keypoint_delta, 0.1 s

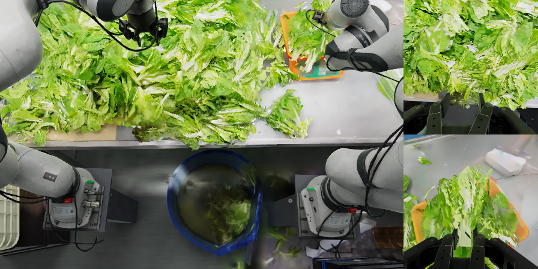R 475 974 751, 19 86 48, 93 0 -37, 28. L -167 817 566, 0 100 0, 100 0 5, 54. Camera 1193, 0 95 31, 100 0 0

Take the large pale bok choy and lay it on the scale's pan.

R505532514502501496494502499 L501501500495500499504499499
